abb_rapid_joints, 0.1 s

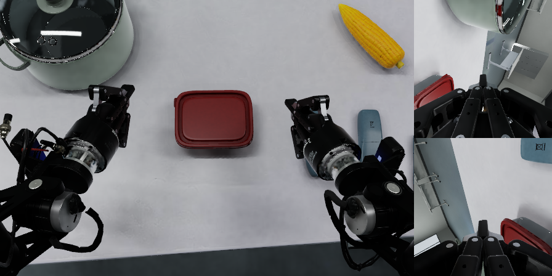R joints 27 -29 31 101 -11 -38 -5, 451 -130 131, 79 31 -53, -58 10 -81, 0. L joints -31 33 -28 -104 7 39 -3, 457 160 164, 85 -25 -46, 50 14 85, 0. Camera 147 11 877, 30 1 -95, 2 -100 -1
T_ROB_R: MoveAbsJ [27.4,-28.8,31.3,100.5,-11.2,-38.3,-5.4], vmax, fine, tool0;
T_ROB_R: g_MoveTo 0.0;
T_ROB_L: MoveAbsJ [-31.3,33.0,-27.9,-104.0,6.7,39.4,-2.6], vmax, fine, tool0;
T_ROB_L: g_MoveTo 0.0;

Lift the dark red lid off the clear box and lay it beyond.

T_ROB_R: MoveAbsJ [25.9,-25.4,30.3,100.1,-12.7,-41.5,-8.6], vmax, fine, tool0;
T_ROB_L: MoveAbsJ [-30.2,29.7,-26.0,-103.9,6.0,43.1,-1.4], vmax, fine, tool0;
